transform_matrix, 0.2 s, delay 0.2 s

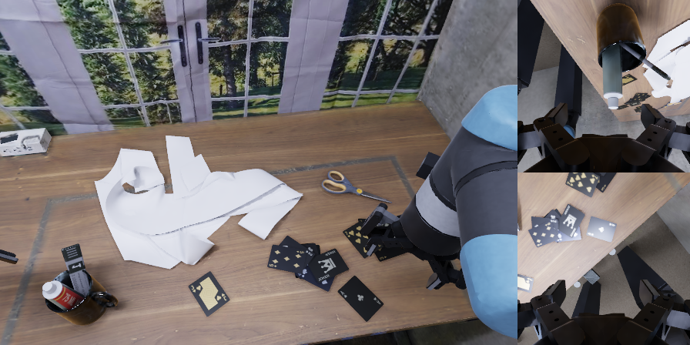R 327 -247 305, -1 2 -100, -68 -73 -1, 85. L 425 405 221, -16 -74 -66, 96 -27 7, 85. Camera 163 -4 775, 62 -10 -78, -15 -99 0
right matrix: 0.729 -0.685 -0.012 0.327 -0.684 -0.729 0.023 -0.247 -0.025 -0.009 -1.000 0.305; gripper: 0.085
left matrix: 0.227 0.961 -0.156 0.425 0.623 -0.267 -0.736 0.405 -0.749 0.070 -0.659 0.221; gripper: 0.085

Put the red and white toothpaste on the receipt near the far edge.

right matrix: 0.729 -0.685 -0.013 0.327 -0.684 -0.729 0.023 -0.247 -0.025 -0.009 -1.000 0.304
left matrix: 0.080 0.991 -0.108 0.430 0.606 -0.134 -0.784 0.426 -0.792 -0.003 -0.611 0.211
